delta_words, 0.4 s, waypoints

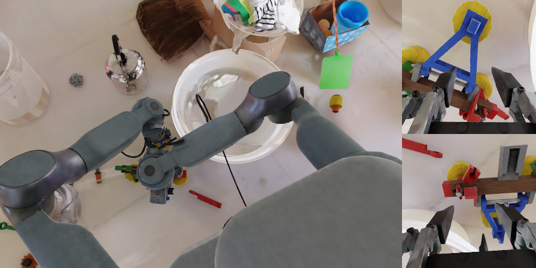R -114 1013 197, 0 98 21, -100 -1 8, 59. L -148 1047 296, 1 100 -3, 94 0 35, 49. Camera 1198, 0 95 31, 100 0 0

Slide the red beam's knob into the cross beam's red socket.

R right 36 up 51 near 23 tipnear 1 ccw 19 tipright 3 open 1 L right 0 tipaway 0 open 1
